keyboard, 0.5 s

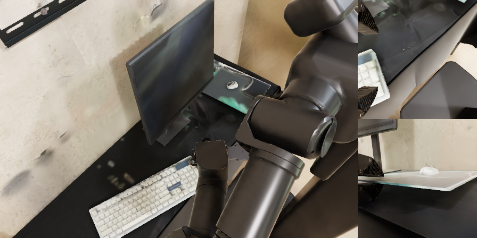R 337 1029 825, -97 20 15, 19 98 -7, 8. L 89 932 476, 5 92 39, 8 38 -92, 85. Camera 1062, -2 82 58, 100 2 0

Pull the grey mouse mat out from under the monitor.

R> a3 f1 k1 l12 z12 L> d9 f58 s49 k14 e12 j10
